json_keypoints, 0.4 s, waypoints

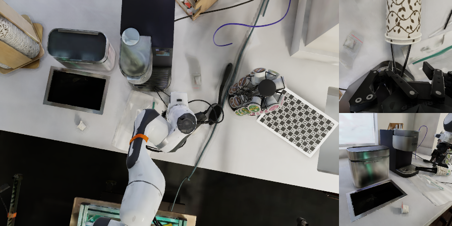R 591 -87 105, 25 20 -95, -79 61 -8, 70. Camera 442 -100 1526, 9 1 -100, 16 -99 1
{"arm": {"points": [561.6, -110.8, 218.3, 626.9, -114.1, 108.0, 555.5, -59.3, 101.1]}}

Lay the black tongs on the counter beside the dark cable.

{"arm": {"points": [569.9, -115.6, 216.5, 637.9, -120.8, 107.9, 566.8, -64.8, 98.7]}}
